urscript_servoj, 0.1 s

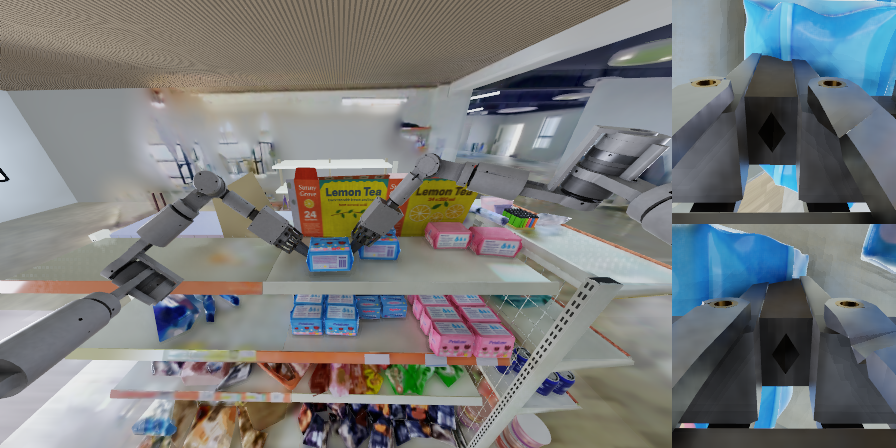R joints 13 60 6 -66 111 67 51, 655 -47 413, 14 53 -84, 12 -85 -52, 0. L joints 14 63 -54 -74 -95 83 -63, 644 113 406, -3 -76 -65, 9 -65 75, 0. Torso joints 138. Base. Camera 96 -1 779, 90 2 -44, 1 -100 -1
servoj([0.2325, 1.0551, 0.0975, -1.1576, 1.9447, 1.1691, 0.8930]) # right
rq_move(255) # right
servoj([0.2364, 1.0999, -0.9466, -1.2855, -1.6624, 1.4533, -1.0985]) # left
rq_move(255) # left
set_torso([0.138])
set_base([0.000, 0.000, 0.0000])

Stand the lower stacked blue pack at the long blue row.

servoj([0.2517, 1.0550, 0.1021, -1.1552, 1.9513, 1.1873, 0.9007]) # right
servoj([0.2147, 1.0974, -0.9484, -1.2879, -1.6703, 1.4674, -1.1155]) # left
set_base([0.000, 0.000, 0.0004])
